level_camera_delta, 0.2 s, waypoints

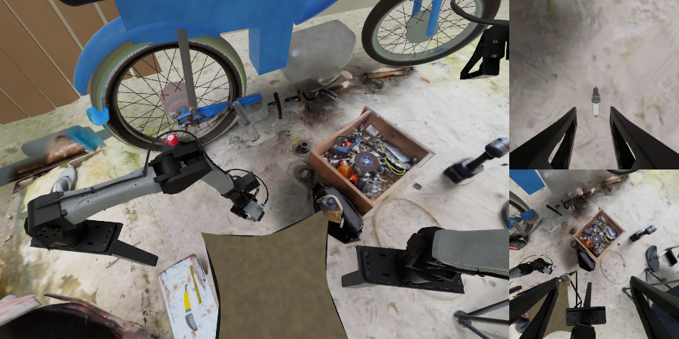R 395 274 328, 7 89 46, 99 -1 -13, 98. L -62 959 328, 29 95 -15, -53 3 -85, 48. Camera 1032, -4 87 49, 100 4 0

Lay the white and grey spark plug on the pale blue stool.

R500500500500500500501 L500527500502500502501
